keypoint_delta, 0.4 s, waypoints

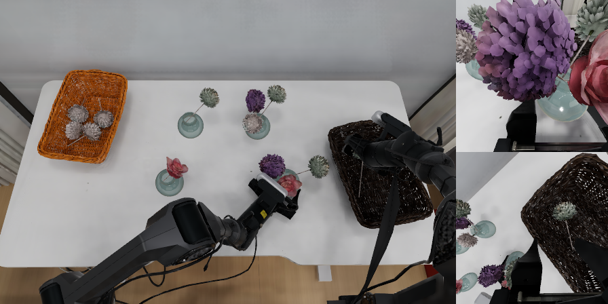R 346 769 356, -8 92 38, 86 26 -45, 69. L 172 877 319, 62 31 72, 75 1 -66, 80. Camera 907, 1 90 43, 100 -1 0

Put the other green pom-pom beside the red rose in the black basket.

R388500414563433588529474553 L500500500492500507508500493
